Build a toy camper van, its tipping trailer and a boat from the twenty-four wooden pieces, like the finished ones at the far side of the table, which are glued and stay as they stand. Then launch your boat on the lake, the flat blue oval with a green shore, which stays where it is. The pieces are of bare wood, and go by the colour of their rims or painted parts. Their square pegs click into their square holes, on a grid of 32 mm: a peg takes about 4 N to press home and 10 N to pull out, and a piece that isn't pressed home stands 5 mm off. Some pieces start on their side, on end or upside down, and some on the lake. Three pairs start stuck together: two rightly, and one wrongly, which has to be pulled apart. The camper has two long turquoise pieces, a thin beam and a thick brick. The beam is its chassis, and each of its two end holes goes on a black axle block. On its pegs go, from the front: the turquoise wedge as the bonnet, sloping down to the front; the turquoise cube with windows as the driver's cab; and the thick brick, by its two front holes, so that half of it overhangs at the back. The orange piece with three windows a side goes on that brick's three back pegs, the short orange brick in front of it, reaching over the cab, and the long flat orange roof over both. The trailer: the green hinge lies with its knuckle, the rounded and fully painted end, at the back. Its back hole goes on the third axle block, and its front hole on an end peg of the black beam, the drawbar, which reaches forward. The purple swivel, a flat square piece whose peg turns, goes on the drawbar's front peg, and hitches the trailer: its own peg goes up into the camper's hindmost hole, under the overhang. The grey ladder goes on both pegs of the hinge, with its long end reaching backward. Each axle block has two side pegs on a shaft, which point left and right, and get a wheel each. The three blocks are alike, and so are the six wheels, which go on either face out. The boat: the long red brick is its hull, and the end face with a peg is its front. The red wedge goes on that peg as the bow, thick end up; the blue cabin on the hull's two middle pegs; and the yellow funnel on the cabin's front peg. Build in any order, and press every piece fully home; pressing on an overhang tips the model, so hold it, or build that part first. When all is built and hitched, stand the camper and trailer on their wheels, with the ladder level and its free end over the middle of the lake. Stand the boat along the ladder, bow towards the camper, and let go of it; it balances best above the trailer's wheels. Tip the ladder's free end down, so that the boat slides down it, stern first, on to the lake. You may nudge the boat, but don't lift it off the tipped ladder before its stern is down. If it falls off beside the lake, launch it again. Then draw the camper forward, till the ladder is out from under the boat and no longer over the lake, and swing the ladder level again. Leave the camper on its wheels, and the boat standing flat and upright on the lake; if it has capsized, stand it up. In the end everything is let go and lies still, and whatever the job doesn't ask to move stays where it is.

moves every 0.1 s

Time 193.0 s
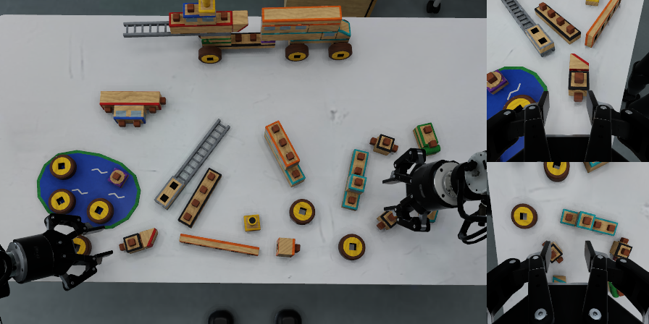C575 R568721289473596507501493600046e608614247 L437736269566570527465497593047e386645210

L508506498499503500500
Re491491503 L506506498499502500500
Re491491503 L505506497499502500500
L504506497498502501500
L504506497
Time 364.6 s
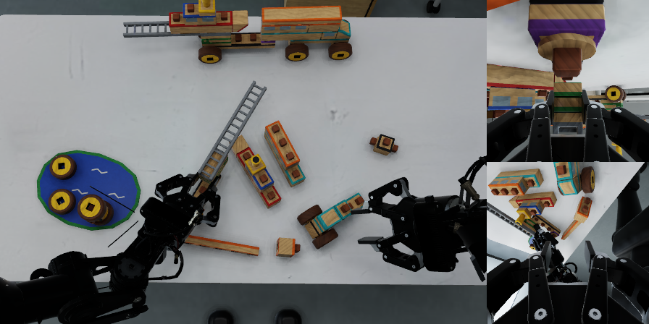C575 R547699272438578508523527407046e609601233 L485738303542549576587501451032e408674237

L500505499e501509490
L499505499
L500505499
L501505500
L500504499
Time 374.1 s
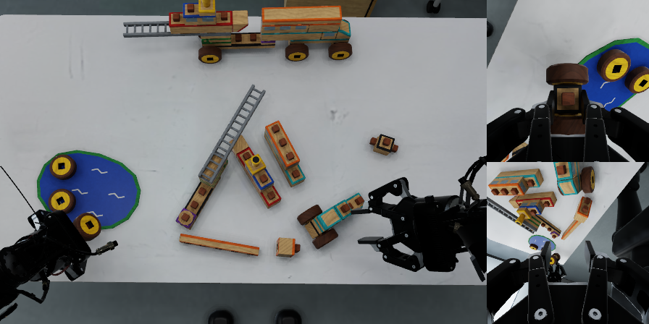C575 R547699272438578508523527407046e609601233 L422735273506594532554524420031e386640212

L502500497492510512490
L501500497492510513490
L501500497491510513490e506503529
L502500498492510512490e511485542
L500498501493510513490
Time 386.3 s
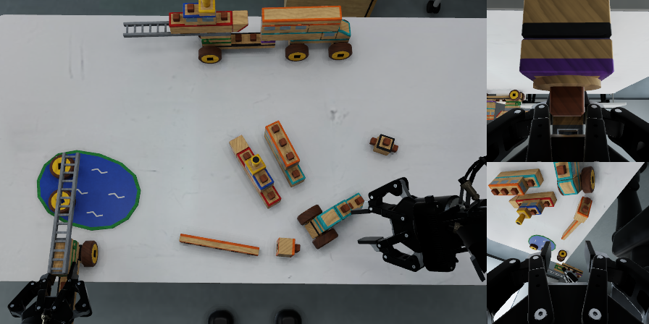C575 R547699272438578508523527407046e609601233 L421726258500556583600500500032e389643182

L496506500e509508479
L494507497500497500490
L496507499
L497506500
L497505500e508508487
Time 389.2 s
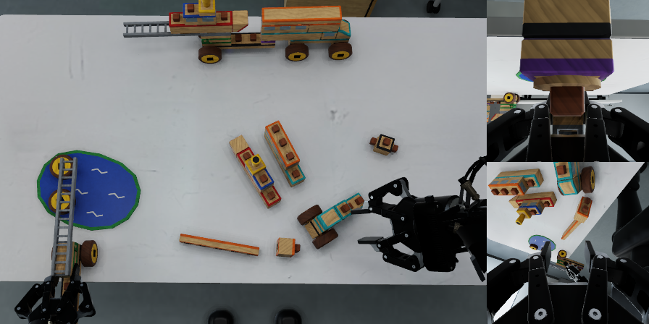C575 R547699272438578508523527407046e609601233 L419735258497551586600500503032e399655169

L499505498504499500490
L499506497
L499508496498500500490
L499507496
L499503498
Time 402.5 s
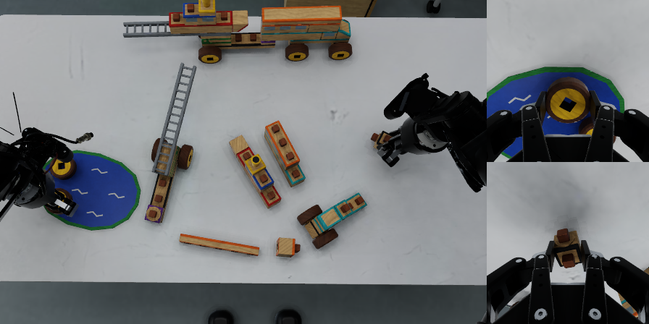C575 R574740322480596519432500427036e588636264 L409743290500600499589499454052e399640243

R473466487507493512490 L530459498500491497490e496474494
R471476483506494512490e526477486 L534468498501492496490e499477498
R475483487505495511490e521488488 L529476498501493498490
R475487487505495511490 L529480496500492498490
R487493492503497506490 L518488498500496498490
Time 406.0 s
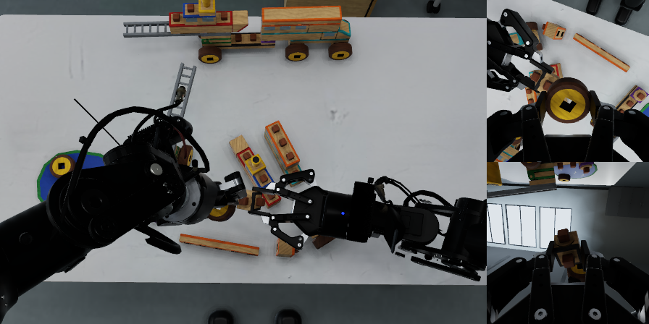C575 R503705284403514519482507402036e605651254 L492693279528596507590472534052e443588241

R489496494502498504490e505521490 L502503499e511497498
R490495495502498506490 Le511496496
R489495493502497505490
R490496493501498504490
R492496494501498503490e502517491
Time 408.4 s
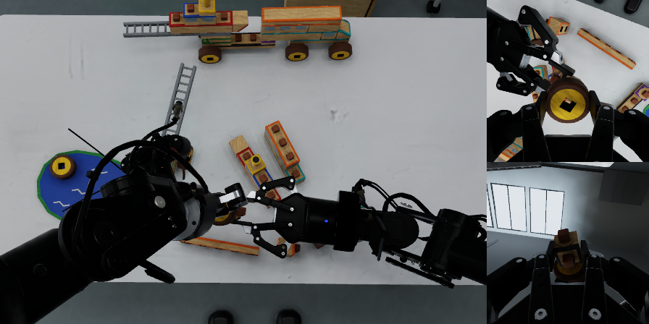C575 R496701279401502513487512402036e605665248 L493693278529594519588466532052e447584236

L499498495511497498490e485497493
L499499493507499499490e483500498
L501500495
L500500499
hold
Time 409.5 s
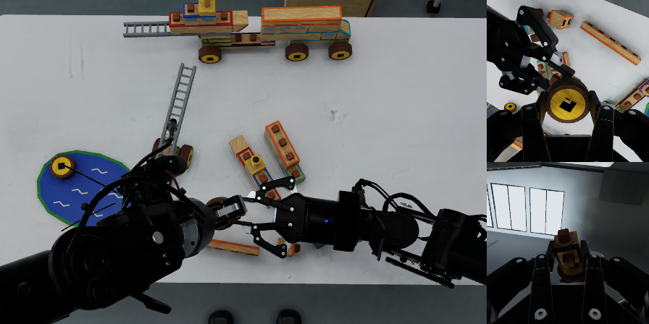C575 R496701279401502513487512402036e605665248 L493693276530591527587462530052e442585236

L501502500
L501502501
L501503501
L502504502
L502505502e496506509
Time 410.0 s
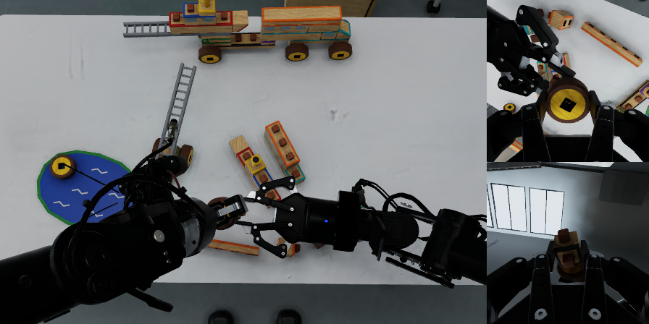C575 R496701279401502513487512401036e605665248 L493695277530591527587462531052e441586238

L501503501e495505507
hold
hold
hold
L501503501
L501506501
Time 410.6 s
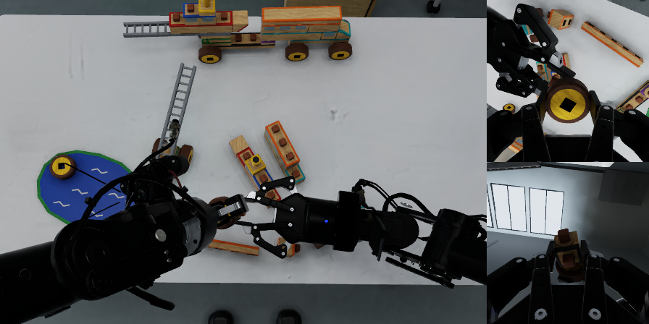C575 R496701279401502513487511401036e605665248 L494696277530591527587462531052e441587240

L502508501
L502508501
L501506501
L500504500
R499497499 L499503499
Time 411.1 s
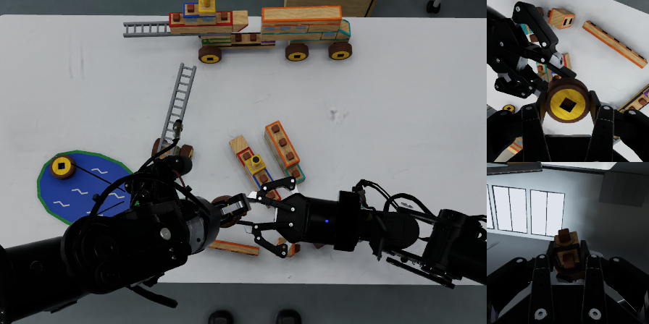C575 R496702280401503514487511402035e605665247 L494698278531591527587461531052e442589241

R499497499 L499502499
R499497499 L499502499
R499497499 L498497498
R499497499 L497491497501499502490
L497493498
R500503501 L499498499
R501505501
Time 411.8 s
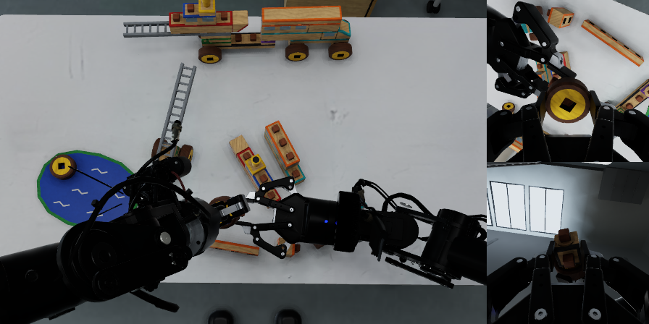C575 R496700279401501513488512401035e605665247 L494696277529591528587463531052e441587239

R501504501
R501504501
R501504501
R501503501
R501503501
R501503501
R501502501
R501502501
R501502501
R501502501
R501502501
R501502501
R501502501
R501502501
R501502501500501500514 L486505505499499501490
R501502501500501500513 L473510509497498502490
R501501501500500500511 L476508508497496503490
R499497499e503510490 L479507509498497502490
R499497499e504513488 L472510512498497502490
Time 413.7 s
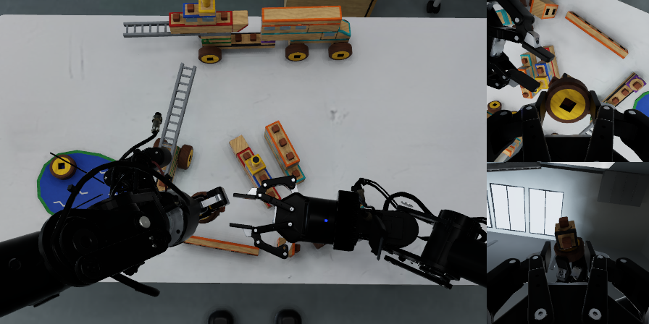C575 R496702280401502513487512402046e606667246 L484699281525593525588467534052e438589241

R500498500 L465513513497495502490
R499499498 L478508508498497501490
R499498499 L478508509498497502490
Re502510490 L471510511497497503490
Re502511489 L465513513496496503490e483512506
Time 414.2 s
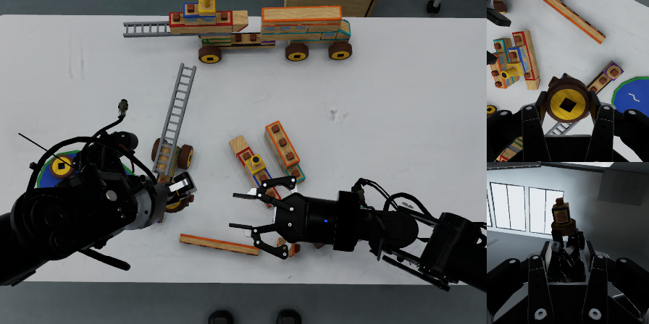C575 R496701279401501513487512402046e606669244 L470704285521595522588472539052e432592243

L478508509498497501490e487509504
R509501499 L478508509498496501490
R518500498 L471511510497497502490
R524501499500501499500 L464513513497496503490
R515502499 L477508508498497502490
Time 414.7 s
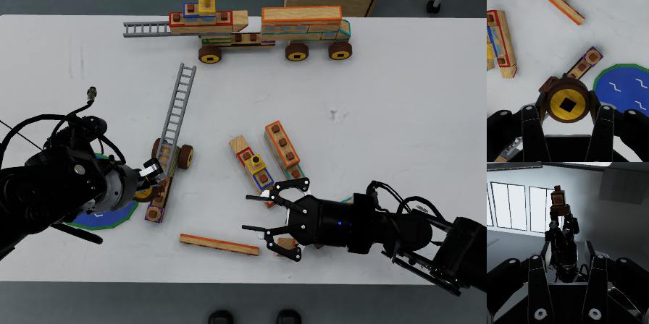C575 R502701279401501513487512402046e610668240 L458709290517597518586477544052e427596245

R518505499500503495500e514498485 L477508508498497502490
R525507498500504492500e520492480 L470511510497497503490
R531509500499505490500 L463514513497496504490
R520506500500503494500 L477509508498497502490
R517506500500504493500 L477509507498497502490
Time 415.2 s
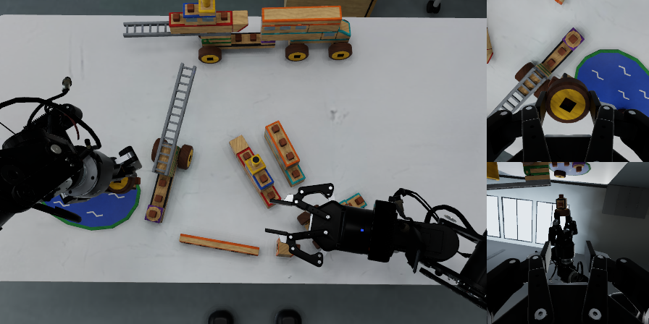C575 R512704278403512519483512402046e617663234 L446713295513598514585482549052e425601248

R520509499500505491500 L470511510497497503490
R524511499500505489500 L463513512497496504490
R516508499500503493500 L476509507498497502490
R515507499500503493500 L476509507498497502490
R519510499500504490500 L469512509497497503490
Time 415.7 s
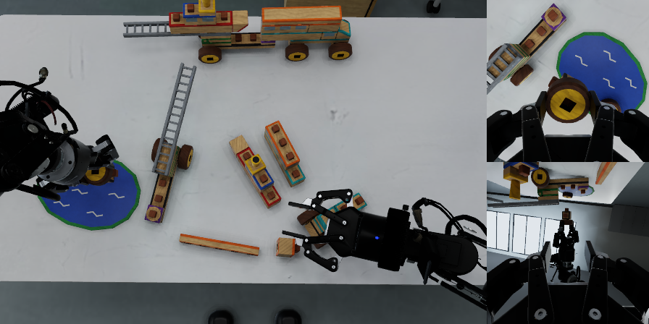C575 R520708277407526526477514404046e622657230 L433718300509599510584487553051e423606251

R522511498500505489500 L462514511496496504490
R514507499500503493500 L476509506498497503490
R515507498500503493500 L477509507498498503490
R520509499500504490500 L470512509497498503490
R522510498499504489500 L465514511497496503490
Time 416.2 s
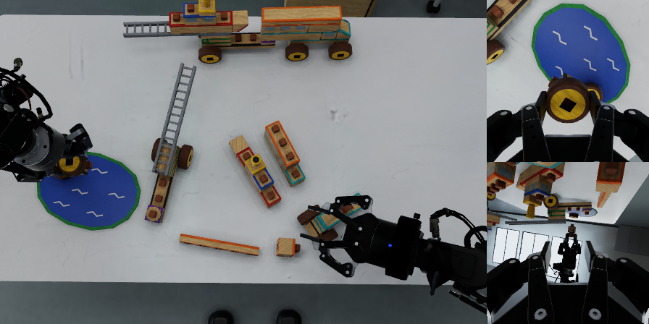C575 R529712276414540533472517406046e625650226 L419722304505600506582493557051e422614255

R514506499500503493500 L476510506498497502490
R514507499501503493500 L480509505498498503490
R517509499500503491500e503487497 L481510505498499503490
R517508499499503492500e503486497 L481510505498499502490
R513504500501502493500 L484508503498498502490
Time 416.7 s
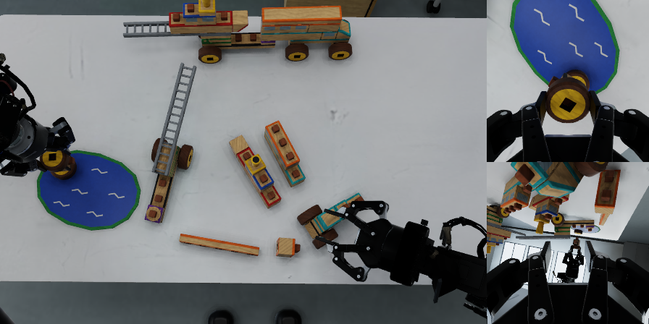C575 R536716276422550537468520407046e627645224 L410726307502600503580497560051e422623258

R510504500501501494500 L487507503
R505502500500500497500 L492508501
R503501501 L494508500
L495508500
L495508501e505509504
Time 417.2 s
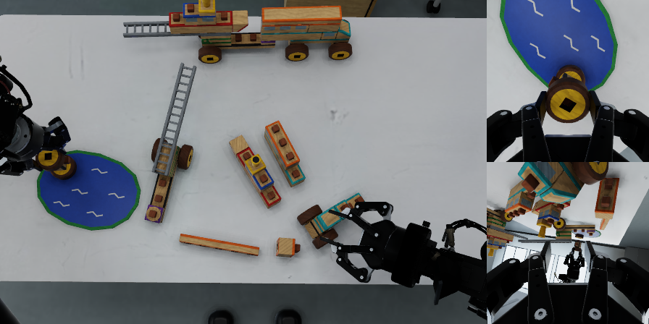C575 R538716276423552538468520408046e627643223 L408730309502600502580497561051e421627260

L496509500499500501490e505510504
L495507499
L496504499
L497502500
L498501500
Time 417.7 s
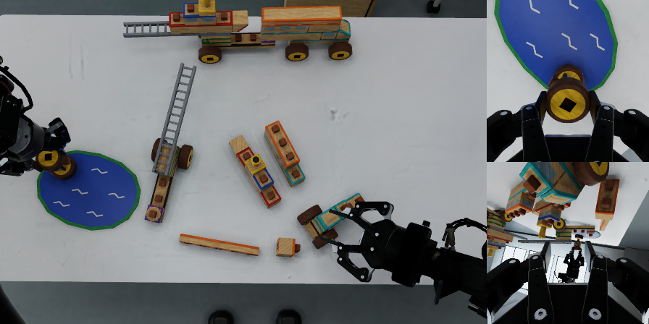C575 R538717276424552538468521407046e627643223 L407732309501600502580498560051e423629261

L499501499
L498501499
L498501500
hold
hold
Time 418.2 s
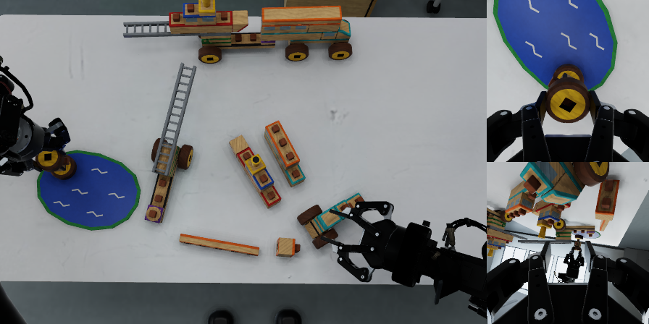C575 R538717276424552538468521407046e627643223 L407732309501600501580499560051e423630261

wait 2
L500500500501497501490
L500500500501494501490
L501501499501496501490
L499502500
L500502500
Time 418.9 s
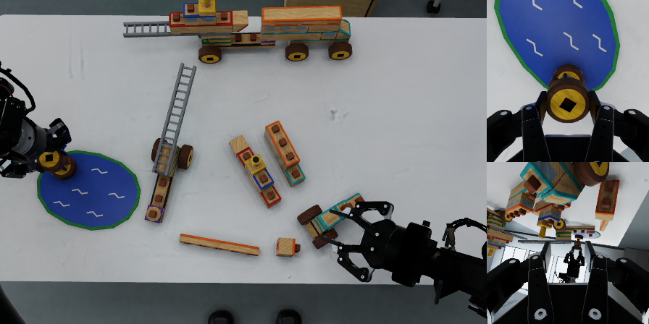C575 R538717276424552538468521407046e627643223 L407733309499600503576499565051e423629261

L499503500
L500505500
L500505500
L500503500
hold
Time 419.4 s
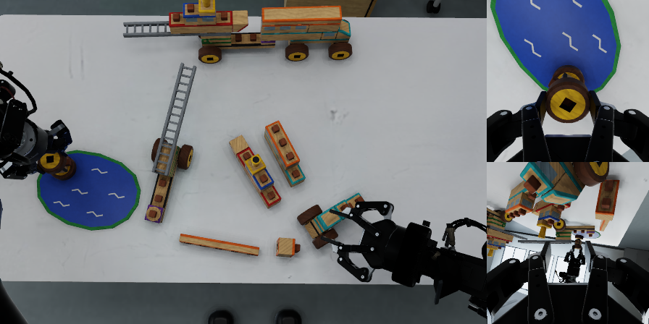C575 R538717276424552538468521407046e627643223 L407734308499600503576499565051e423630261

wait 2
L500502499501499499490
L500504498503497498490
L500506496
L500506495499499499490
L501505495
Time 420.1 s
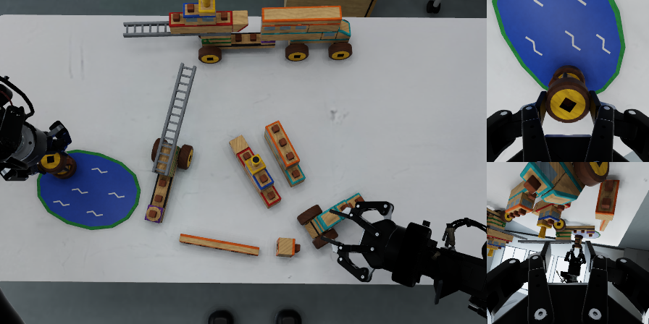C575 R538717276424552538468521407046e627643223 L406735309500600506575496567052e422629260

L500503495
L500503495
L501503495
L501504495
L501504495
L500503495
L500503495
L501503495
L501503495
L500503495
L500503495
L501503495
R489496503499500498500 L502488495
R479492505497499496500 L503474494
R478488504 L501476500
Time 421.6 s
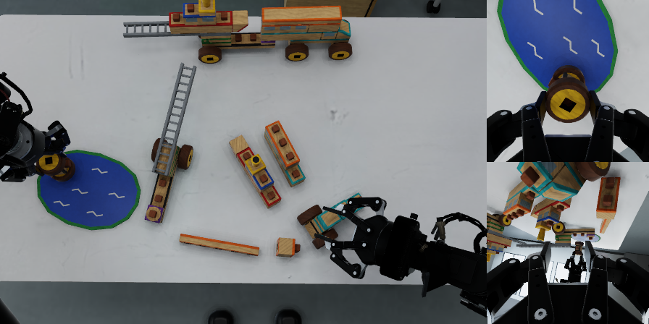C575 R534716277426557536469520407046e626644226 L407730307500600504575497566052e422625259

R478489504499498499500 L512479499501502497490
R475490506497499497500 L523479494500504494490
R469485507497498497500 L528475495501504492490
R478488505498498498500 L518482497501502495490
R477488505499498498500 L520485496501503495490
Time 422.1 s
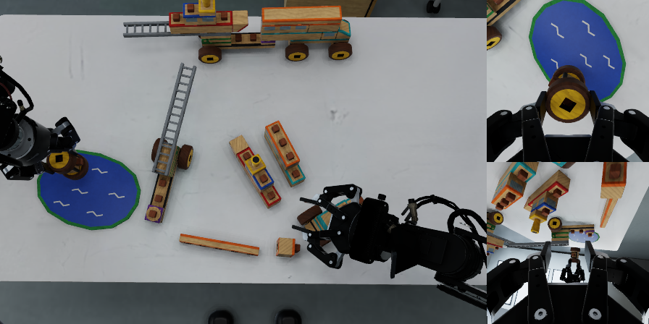C575 R524712280430563532471516405046e622647234 L417721305509599505578490562052e421616256

R475489506497499497500 L528485494501504493490
R469486507497498497500 L534483494501504491490
R478490505499498498500 L523487495501503494490
R478495506500498499500 L523487496501503494490
R476502507498499498500 L528485494501504492490
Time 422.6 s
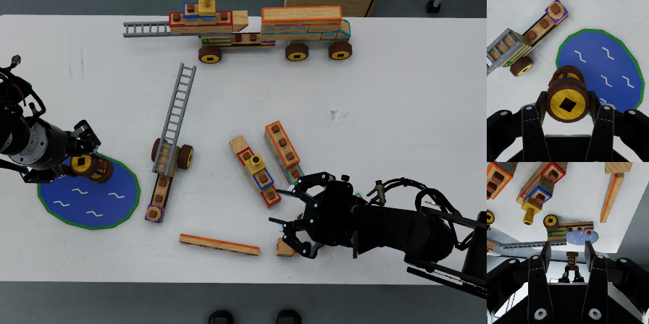C575 R513709283433569527474513404046e615650244 L431714302522597505580479556051e421610253

R471501508498499498500 L534483494501505491490
R479500505 L522488495501503494490
R489499502 L524489495501503494490
R497499501e497496504 L529489493501504493490
Re499495503 L535487493501505491490e493498494
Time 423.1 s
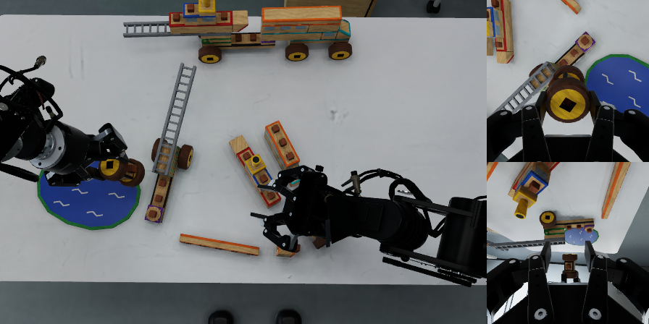C575 R507709285433570526475511404046e608652251 L446708299535594504581468550051e420606250

L524491495500504494490e492500495
L524495495500503494490
L530498492501504492490
L536497491501505491490
L524498493500503494490
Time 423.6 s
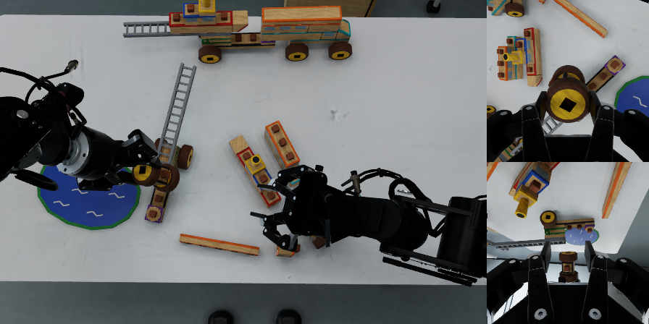C575 R507709285434570526475512404046e608651251 L461706296547588503579457544051e418607249

L525501493500503494490
L531504492500504493490
L536505490500506492490e497514507
L525504492500504494490e495512504
L524504492499503494490
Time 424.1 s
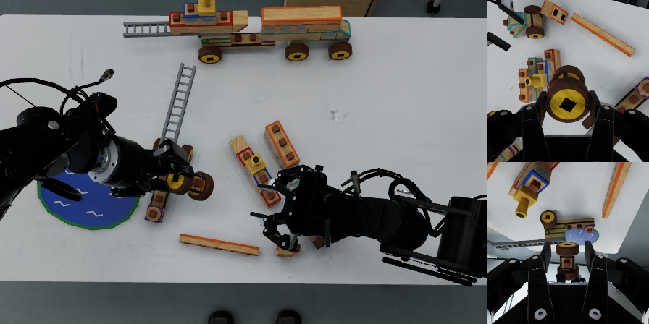C575 R507709285434570526475512404046e608651251 L476707293557582500576448538051e418612252

L530505493500504493490
L535506491500505492490
L525505492500503494490
L520504493500503496490
L519503494500503496490
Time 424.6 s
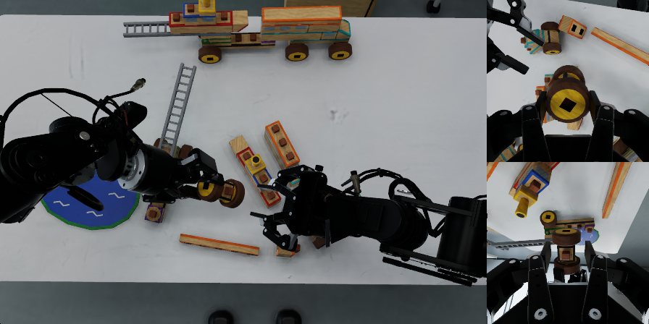C575 R507709285433570526475512404046e608651251 L489709290565576497572439533051e421616256

L518503494500503496490e500511505
L514503496500502497490e499510504
L511502497500501497490
L509502498500501497490
L508501498
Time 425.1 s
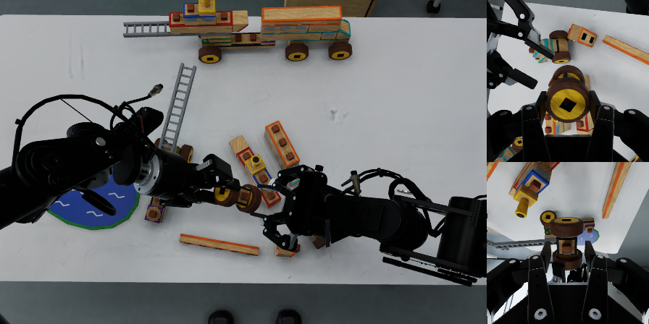C575 R507709285434570526475512404046e608651251 L495711288569572495570435530051e421620258

L508501498500501499490
L508500498500501498490
L507501498
L505501499500501499490
L503500499
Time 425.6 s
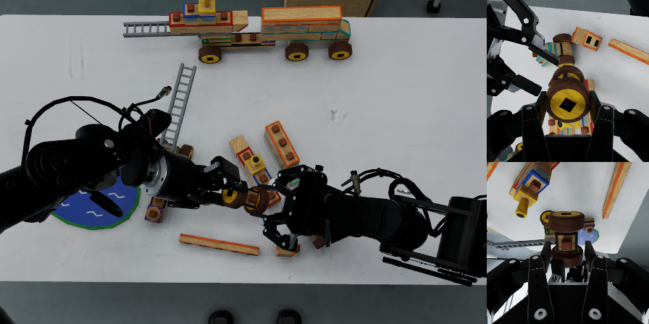C575 R507709285434570526475512404046e608651251 L499711288570571494569434529051e423621259

hold
hold
hold
R495505501
R492509503
R490510502
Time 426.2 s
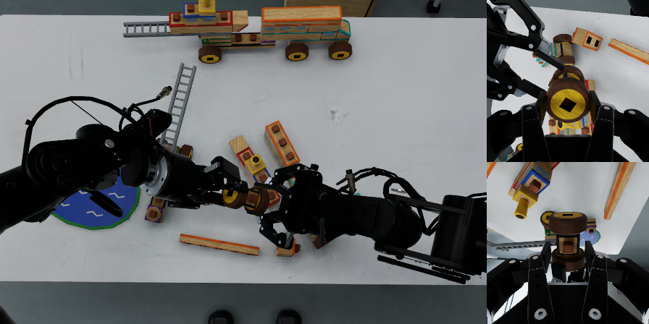C575 R505711286434570526474512404046e607653252 L499711288571571494569434529051e423621259

R492508501
R493507500499499500500
R494506501
R494506500
R495504499
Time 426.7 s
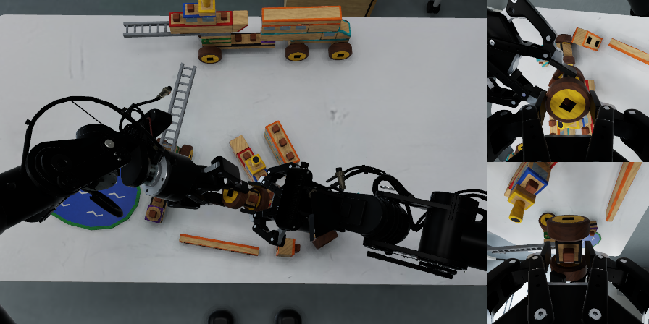C575 R502714287434570526475512404046e604655254 L499711288571571494569434529051e423621259

R496504499
R496505501
R497504500500499500460
R498501499500499500460
R498500498500499500466
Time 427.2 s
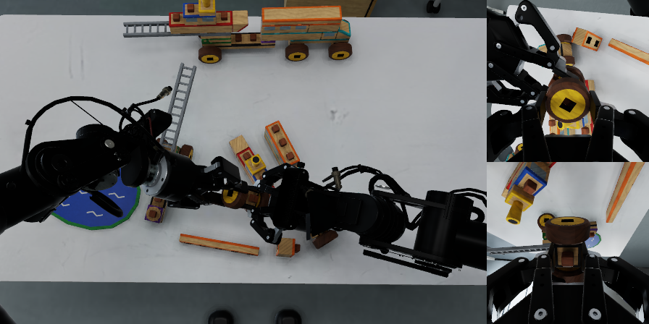C575 R501716288433570525475512404032e603655254 L499711288570571494569434529051e423621259

R499500499500500500469
R499500499500500500469
R499500499500500500469
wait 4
L500500500500500500515
L500500500500500500515
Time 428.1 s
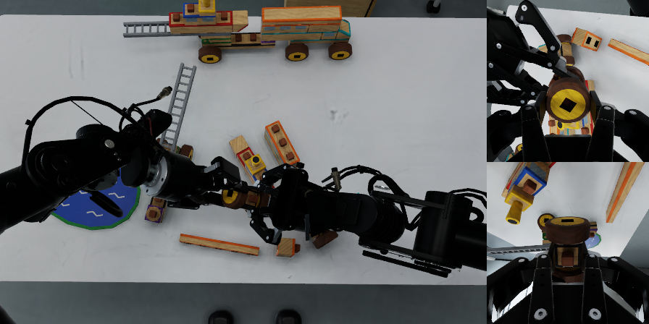C575 R501716288434570526475512404032e603656254 L499711287571571494569434529057e422621259

L500500500500500500513
hold
hold
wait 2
R515498503497503497490 L491493501
R529495506495507494490 L483485502
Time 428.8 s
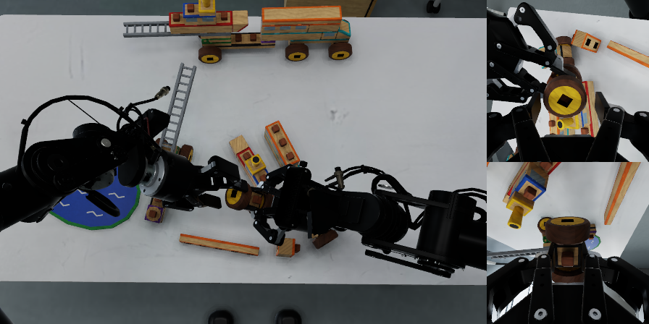C575 R505716287436573525473509404032e604654253 L497709287571570493569434529065e421620258

R524494507497506496490 L486486504
R524494507497506496490 L482492502502499502500
R532495507495508494490 L474494499502499505500
R536492510495509493490 L469493500502498506500
R523494507497506496490 L482494501502499503500
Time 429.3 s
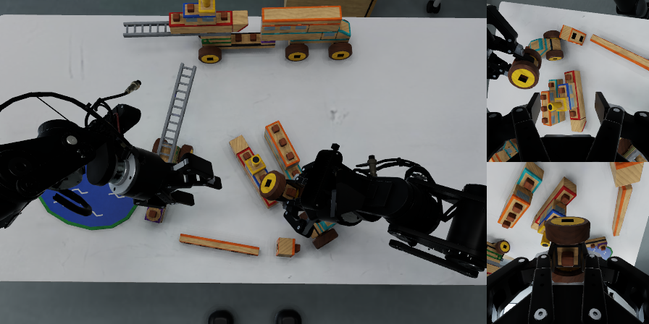C575 R519713290447581526461504408032e610648250 L486705287566575496573437529065e415615252

R523495507497505496490e507480497 L481498500503499504500
R531495506495507494490e508474496 L473501498503498507500
R538493511496509493490 L467501498504498508500
R525496508498506496490 L480500499503499505500e488498488
R524501507496507495490 L480500500502498505500e488499488
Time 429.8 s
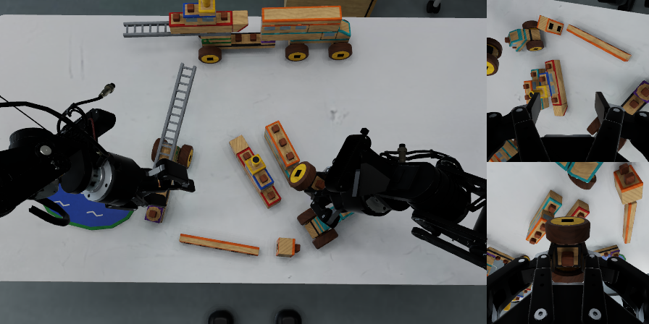C575 R533711293457587524451500413032e613640248 L474706286557582501579444527065e410612246

R531504506494509494490e502482498 L472502498503498507500
R536503510495509493490e502478497 L468502498504498508500
R537507510495509492490 L469501498504498508500
R534512508494510493490 L468501498504497508500
R533516507493510493490 L468502498504497508500
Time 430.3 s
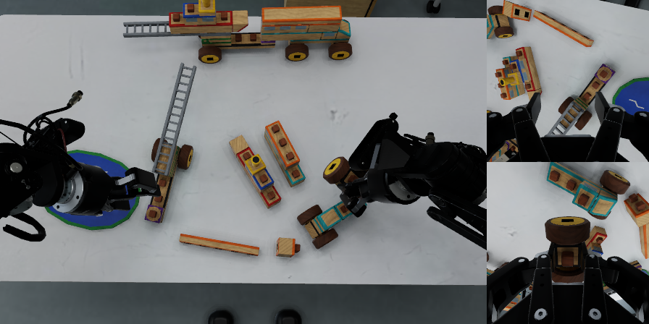C575 R549716296471594520438498422032e613635247 L457708285544589509585455526065e404610238

R532519507494509493490e495490505 L482500499502499505500
R529521505494509494490e492489507 L495499500
R530520507494508493490
R519513505496505495490
R518514503496506495490
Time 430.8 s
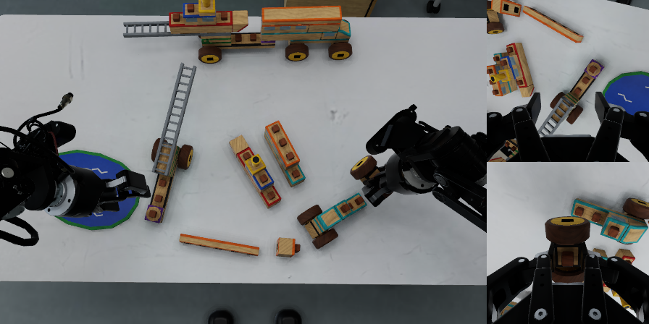C575 R563725299483598514427497431032e611633250 L454708285542590510586457526065e403610236

R525520504495508494490e489496509
R531523505494509493490e486496512
R520513505496505495490
R517514505496505496490
R522518504495506495490
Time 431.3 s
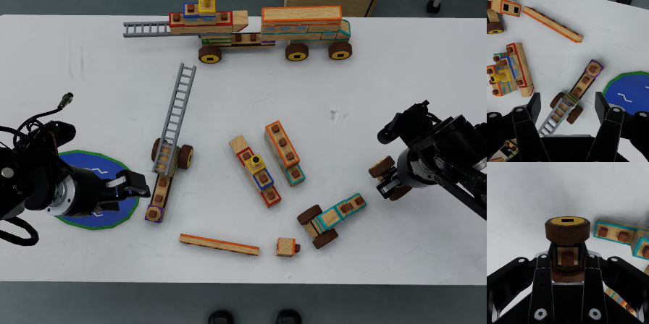C575 R574734301494600506419499441032e606633254 L454708285542590510586457526065e403610236

R524519503495507495490e485502511
R515513502497504497490e486496510
R512509504499502496490
R509510503498503497490
R508511501498503498490
